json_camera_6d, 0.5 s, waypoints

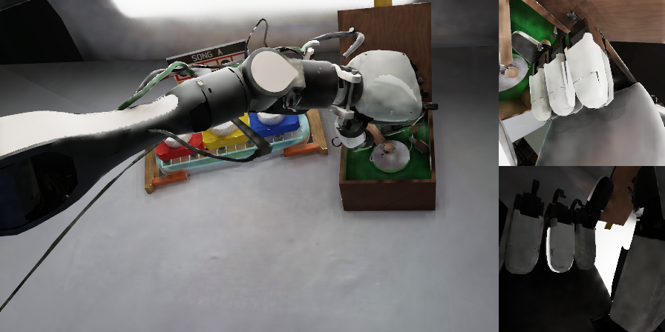R 310 -114 683, -56 54 63, -16 67 -72, 25, tips 39 100 69, 42 49 74, 22 76 5, 36 77 -8, 48 76 -26. L 179 -42 846, 30 76 58, 92 -40 5, 11, tips 37 -85 63, 37 -46 65, 23 -70 6, 37 -68 -8, 51 -65 -21. Camera 719, -22 -59 -77
{"right": {"position": [0.310, -0.114, 0.683], "rotation": [0.814, 0.504, 0.288, -0.163, 0.675, -0.720], "gripper": 0.025, "thumb": [0.039, 0.100, 0.069], "index": [0.042, 0.049, 0.074], "middle": [0.022, 0.076, 0.005], "ring": [0.036, 0.077, -0.008], "little": [0.048, 0.076, -0.026]}, "left": {"position": [0.179, -0.042, 0.846], "rotation": [-0.266, -0.513, 0.816, 0.916, -0.398, 0.048], "gripper": 0.011, "thumb": [0.037, -0.085, 0.063], "index": [0.037, -0.046, 0.065], "middle": [0.023, -0.070, 0.006], "ring": [0.037, -0.068, -0.008], "little": [0.051, -0.065, -0.021]}}

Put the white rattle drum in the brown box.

{"right": {"position": [0.300, -0.122, 0.688], "rotation": [0.622, 0.719, 0.310, -0.309, 0.589, -0.747], "gripper": 0.049, "thumb": [0.038, 0.106, 0.070], "index": [0.042, 0.042, 0.077], "middle": [0.022, 0.076, 0.005], "ring": [0.036, 0.077, -0.008], "little": [0.048, 0.076, -0.026]}, "left": {"position": [0.168, -0.056, 0.828], "rotation": [-0.265, -0.507, 0.820, 0.914, -0.403, 0.047], "gripper": 0.030, "thumb": [0.037, -0.090, 0.064], "index": [0.037, -0.042, 0.066], "middle": [0.023, -0.070, 0.006], "ring": [0.037, -0.068, -0.008], "little": [0.051, -0.065, -0.021]}}
